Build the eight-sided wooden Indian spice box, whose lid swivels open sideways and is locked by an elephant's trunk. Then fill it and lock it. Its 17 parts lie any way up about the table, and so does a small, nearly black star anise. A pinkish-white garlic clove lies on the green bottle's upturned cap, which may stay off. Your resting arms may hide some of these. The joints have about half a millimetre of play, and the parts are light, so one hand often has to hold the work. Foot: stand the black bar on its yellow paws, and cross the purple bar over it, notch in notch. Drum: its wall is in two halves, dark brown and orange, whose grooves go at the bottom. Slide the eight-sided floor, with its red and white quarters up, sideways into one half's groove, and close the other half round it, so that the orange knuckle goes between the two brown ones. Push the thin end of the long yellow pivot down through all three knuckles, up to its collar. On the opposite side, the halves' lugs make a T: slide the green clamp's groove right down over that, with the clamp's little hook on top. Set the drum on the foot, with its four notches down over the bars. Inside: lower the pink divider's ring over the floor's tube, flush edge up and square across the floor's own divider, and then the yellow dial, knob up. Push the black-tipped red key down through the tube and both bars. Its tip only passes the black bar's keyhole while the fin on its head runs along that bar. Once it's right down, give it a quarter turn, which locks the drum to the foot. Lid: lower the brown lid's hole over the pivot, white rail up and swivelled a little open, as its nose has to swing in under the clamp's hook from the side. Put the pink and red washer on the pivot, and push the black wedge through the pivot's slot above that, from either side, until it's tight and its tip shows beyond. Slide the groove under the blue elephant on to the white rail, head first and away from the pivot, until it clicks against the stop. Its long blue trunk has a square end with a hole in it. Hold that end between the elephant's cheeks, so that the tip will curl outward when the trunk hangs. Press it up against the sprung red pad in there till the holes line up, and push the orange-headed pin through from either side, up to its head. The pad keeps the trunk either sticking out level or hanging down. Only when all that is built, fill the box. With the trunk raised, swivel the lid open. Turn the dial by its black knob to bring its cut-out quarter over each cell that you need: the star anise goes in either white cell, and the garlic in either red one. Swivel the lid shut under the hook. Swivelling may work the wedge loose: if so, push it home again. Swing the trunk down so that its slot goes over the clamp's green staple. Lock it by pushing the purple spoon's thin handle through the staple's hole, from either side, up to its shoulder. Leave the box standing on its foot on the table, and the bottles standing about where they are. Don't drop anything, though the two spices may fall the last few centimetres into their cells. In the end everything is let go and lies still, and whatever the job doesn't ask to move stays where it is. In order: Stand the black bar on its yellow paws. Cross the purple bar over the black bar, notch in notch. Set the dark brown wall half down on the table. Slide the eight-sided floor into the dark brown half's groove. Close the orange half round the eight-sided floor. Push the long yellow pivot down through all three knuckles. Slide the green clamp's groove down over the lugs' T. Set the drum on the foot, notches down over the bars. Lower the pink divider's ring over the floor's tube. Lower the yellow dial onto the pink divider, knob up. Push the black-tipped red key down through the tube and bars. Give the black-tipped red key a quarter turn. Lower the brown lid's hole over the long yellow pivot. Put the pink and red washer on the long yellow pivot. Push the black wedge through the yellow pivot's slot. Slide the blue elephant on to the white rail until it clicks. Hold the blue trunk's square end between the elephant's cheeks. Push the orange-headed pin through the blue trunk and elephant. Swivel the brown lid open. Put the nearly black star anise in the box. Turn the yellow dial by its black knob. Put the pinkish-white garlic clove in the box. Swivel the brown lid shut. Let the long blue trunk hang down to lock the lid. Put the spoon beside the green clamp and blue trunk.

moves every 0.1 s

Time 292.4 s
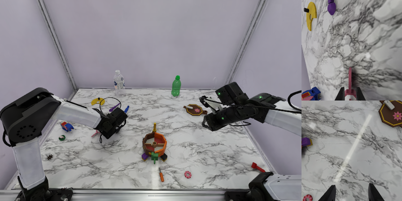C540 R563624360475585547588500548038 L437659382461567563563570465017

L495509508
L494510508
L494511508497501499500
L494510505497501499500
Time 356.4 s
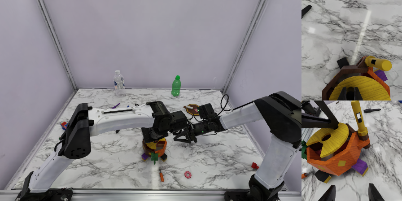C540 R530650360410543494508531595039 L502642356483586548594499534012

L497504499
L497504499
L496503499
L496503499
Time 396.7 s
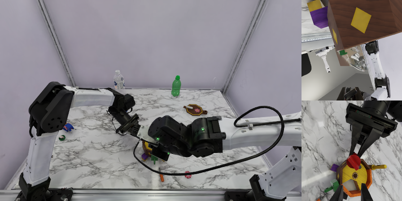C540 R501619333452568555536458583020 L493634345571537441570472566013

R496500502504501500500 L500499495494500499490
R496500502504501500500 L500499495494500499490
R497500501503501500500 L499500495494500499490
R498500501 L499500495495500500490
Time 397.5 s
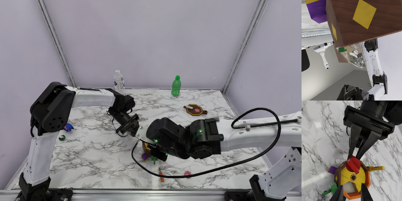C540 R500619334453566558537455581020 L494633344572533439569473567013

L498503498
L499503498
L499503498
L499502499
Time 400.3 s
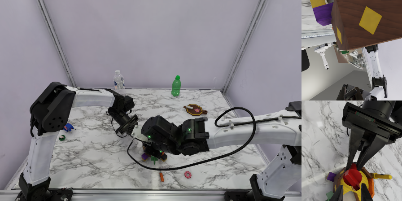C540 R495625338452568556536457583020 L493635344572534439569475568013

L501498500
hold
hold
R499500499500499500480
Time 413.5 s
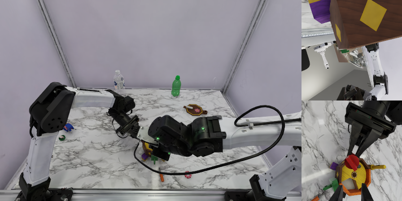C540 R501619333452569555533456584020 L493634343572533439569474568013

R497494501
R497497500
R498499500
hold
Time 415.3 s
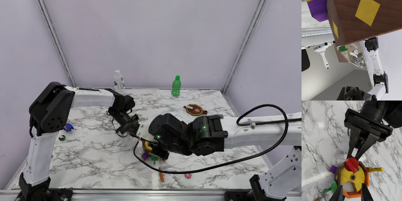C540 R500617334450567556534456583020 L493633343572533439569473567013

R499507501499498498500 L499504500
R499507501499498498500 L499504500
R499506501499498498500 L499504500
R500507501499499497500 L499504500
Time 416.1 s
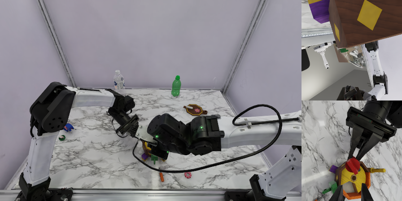C540 R499619334451568554532456584020 L493634343572533439569474567013

hold
hold
hold
hold
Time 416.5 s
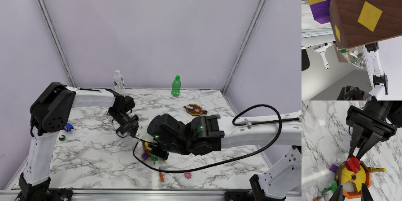C540 R500619334451569554531456584020 L493634343572533439569474567013

R500498500
R500498500
R500498500
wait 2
R496503504
R493507507
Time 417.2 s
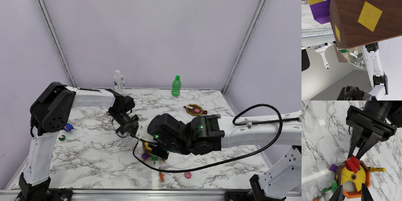C540 R500619334452569554531456584020 L493634343572533439569474567013

R491509510
R490511511
R489509509
R489506507
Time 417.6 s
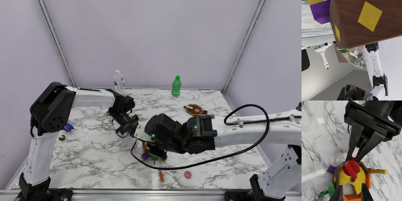C540 R498622337453569555531455584020 L493634343572533439569474567013

R489506506
R490507507
R490507507
R492506506
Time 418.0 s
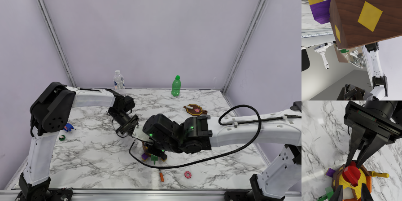C540 R497624338453569555531455584020 L493634343572533439569474567013

R493504504
R494502503
R495502502
R496502502
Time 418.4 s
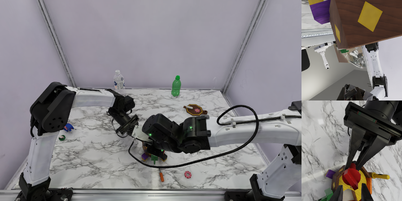C540 R496624338452569554531455584020 L493634343572533439569474567013

R496502502
R497502502
R498502501
hold
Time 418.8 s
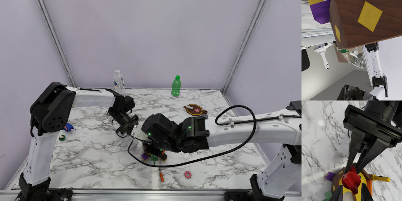C540 R495624339451568554532456584020 L493634343572533439569474567013

hold
R501502500
R501502500
R501502500
R501502500
R501502500
R501502500
R501502500
R502502500
R501502500499500499480
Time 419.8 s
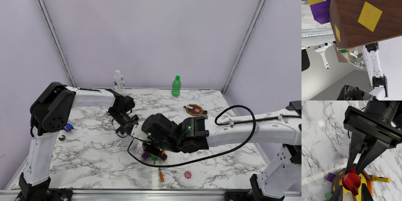C540 R495624339451568554531456584017 L493634343572533439569474567013

R501501500500500499480
R501502498499500500487
R501501498499501501488
R501501498498501501488
R501501498
R501501498
R501501498
R501501498
R501501498
R501501498
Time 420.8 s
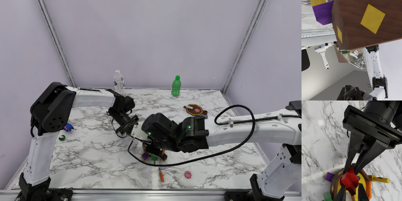C540 R495624339451568554530455584013 L493634343572534439569475567013

hold
hold
hold
hold
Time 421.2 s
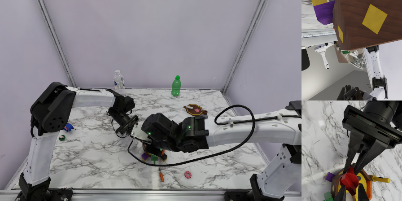C540 R495624339451568554531456584013 L493635343571534439570476568013

R501501500500500500514
R501501500500500500508
R501500500500500499506
R500498501503498498500 L499499499
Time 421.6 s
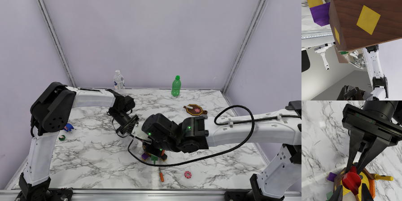C540 R495625339451569554535459584020 L493635344572534439569474567013

R500498501503497497500 L499499499
R500498501503497497500 L499499499
R500498501503497497500 L499499499
R503493496503497498500 L499499499
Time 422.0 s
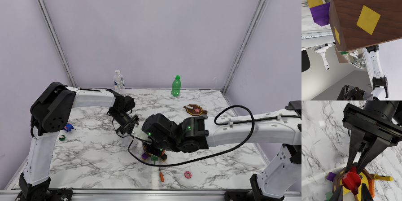C540 R495625339452569554533458584020 L493635344572534439569474567013

R507488492502498499500 L499499499
R510484489 L499499499
R511480486
R511479486
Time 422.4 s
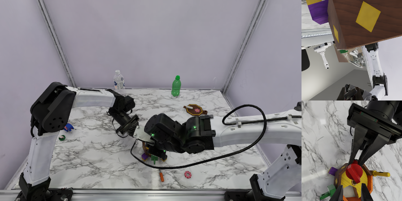C540 R498622336451570552529457585020 L493634343572532439569474567013

R512479489
R509484495501503502500
R505487499501503502500
R502490503502504503500
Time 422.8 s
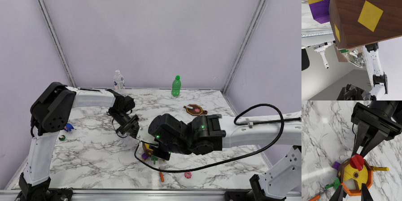C540 R501620332452571551527457586020 L493634343572532439569474568013

R500490504502504503500
R499489504502504504500
R498489504502504504500
R498489504502503504500
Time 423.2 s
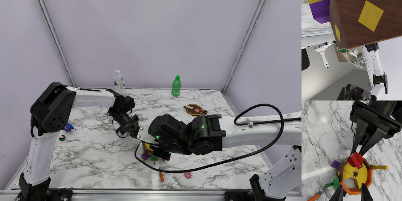C540 R501620333453571552529456585020 L493634343572532439569474568013

R497490503502502503500
R497490502501501503500
R497491501501501503500
R498494500
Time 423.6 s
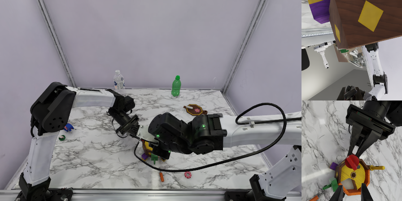C540 R501618333452569554531456584020 L493634343572532439569474568013

R499498500
hold
hold
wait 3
R498502502500498499500
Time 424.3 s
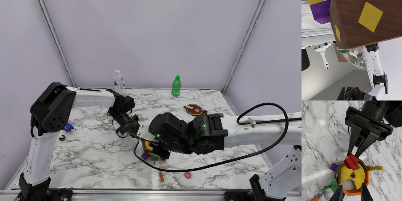C540 R501617333451569554532456584020 L493634343572533439569474568013

R497504504500497498500
R497505504500497498500
R497505502500497498500
R497506502499497498500
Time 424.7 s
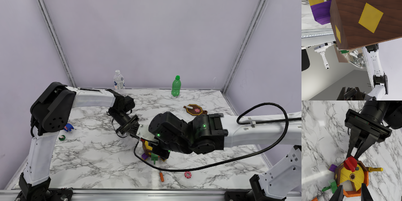C540 R500617334451568554531455584020 L493634343572533439569474567013

R498506502499498497500
R498507501499498497500
R498507501499498497500
R499508500498498497500
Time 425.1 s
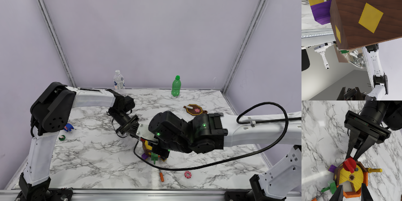C540 R500617334451568554530455584020 L493634343572533439569474567013

R499508500498498498500
R499505499
R500502499
hold
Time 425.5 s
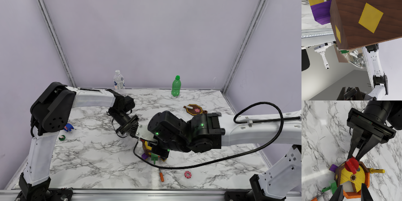C540 R499618334451569552528456585020 L493634343572533439569474567013

hold
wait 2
R497506504
R495510508501500499500
R492513510
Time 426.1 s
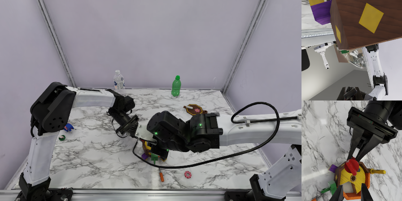C540 R499620335451570552528456585020 L493634343572533439569474568013

R492512509
R492509507
R493506505
R494506505
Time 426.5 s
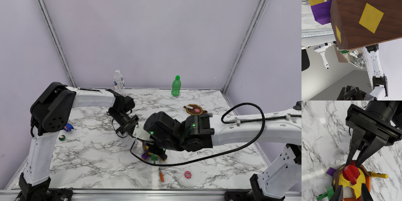C540 R497622337452570553528455585020 L493634343572533439569474568013

R494507505
R494508505
R495507504
R497505502
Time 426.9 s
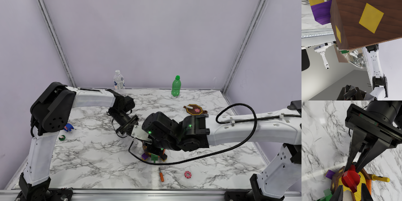C540 R495624339452570553528455585020 L493634343572533439569474568013

R498503501
R499502500
R500502500
R500503500
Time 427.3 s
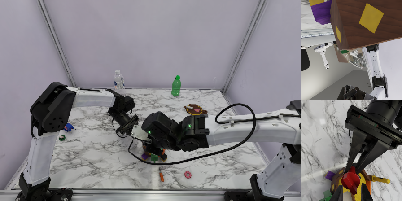C540 R495624339451569553528455585020 L493634343572533439569474568013

R500503500
R501503500
R502504500
R502504500
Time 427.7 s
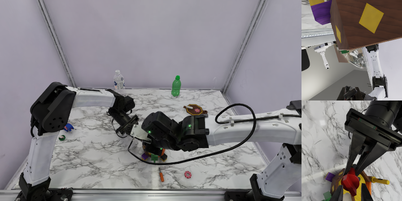C540 R494624339450569553528455585020 L493634343572533439569474568013

R503505500
R502504499
R502503499
hold
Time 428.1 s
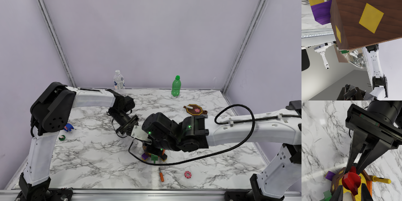C540 R495625339451569553528455585020 L493634343572533439569474568013

hold
hold
R500499500500500500480
R500499500500500500480
R500500498499500500489
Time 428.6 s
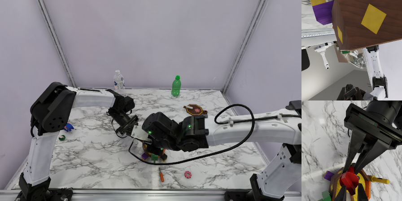C540 R495625339451569553527454585012 L493635343572533439569475568013

R500500498499501500489
R500500498498501500489
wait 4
R500500499499501500514
R500500499499501500509
R500500499499501500507
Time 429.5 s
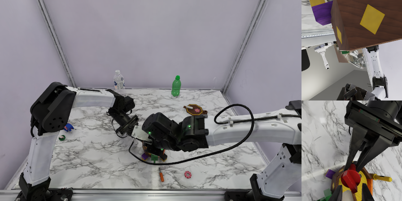C540 R496626339453571552529456585021 L493635343572533439569474567013

R498497501
R496494502502498501500
R496494502503498501500
R496494502503498501500
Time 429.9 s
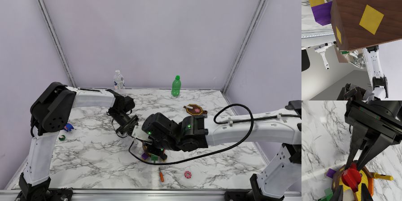C540 R496626339453571552529457585020 L493635343572533439569474567013

R500490497502498501500
R503486493
R507482489
R511478487
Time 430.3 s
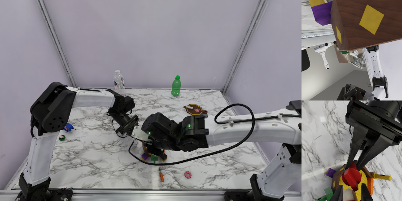C540 R496625338453571552528456585020 L493635343572533439569474567013

R514474484
R515473484
R513478491
R510485497501502502500
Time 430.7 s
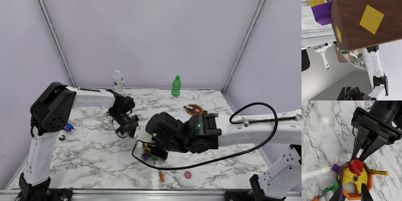C540 R498620333451571550525456586020 L493635343572533439569474567013

R508491501501503501500
R507493502502503501500
R506493502502503501500
R506492502502503502500
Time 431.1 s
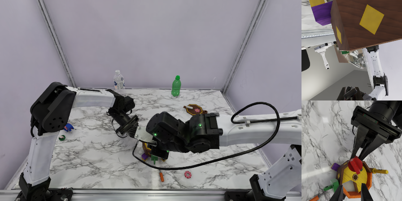C540 R499619333451571551526456586020 L493635343572533439569474567013

R505492502502502502500
R504494502
R503498501
R502503501
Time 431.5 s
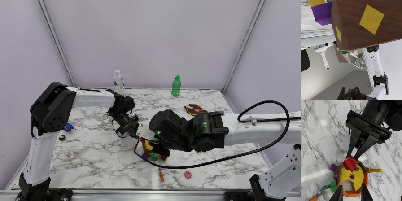C540 R500616334450569553528455585020 L493635343572533439569474567013

R501506500
R501506500
R501506500
R501506499
R500505499
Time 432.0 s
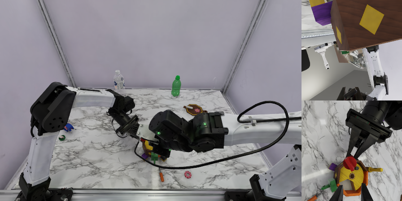C540 R500617334451569553528455585020 L493635343572533439569474567013

R500503500
R499502500
hold
hold
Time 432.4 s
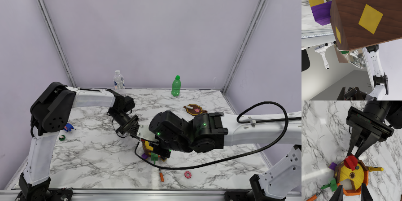C540 R501617334451569553528455585020 L493634343572533439569474567013

hold
hold
R498502501501496496500
R497503503503491493500
R497504504505487489500
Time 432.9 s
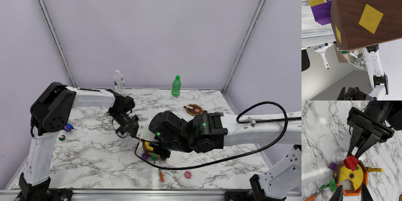C540 R500618334451570553524453585020 L493634343572533439569474567013

R495505503506484488500
R495504505506482487500
R494502505506482487500
R494500505506481487500
